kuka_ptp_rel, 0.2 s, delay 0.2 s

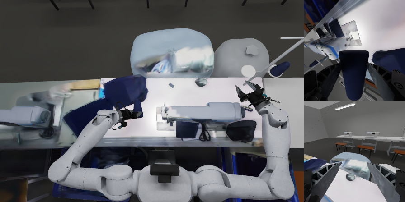R joints 49 8 -57 -83 78 7 38, 503 -447 374, 86 43 -29, 43 -90 -5, 64. L joints 75 -10 -58 -118 67 -43 -5, 375 162 231, 31 -64 -70, 30 77 -57, 59. Camera 145 18 1352, 26 5 -97, 1 -100 -5

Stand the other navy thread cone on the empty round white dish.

R: PTP_REL {A1 -3.19, A2 -8.37, A3 -2.45, A4 1.71, A5 5.91, A6 -5.94, A7 9.84}
R: GRIP(64.5)
L: PTP_REL {A1 -9.13, A2 -9.62, A3 4.23, A4 6.12, A5 13.44, A6 -1.71, A7 11.46}
L: GRIP(47.3)
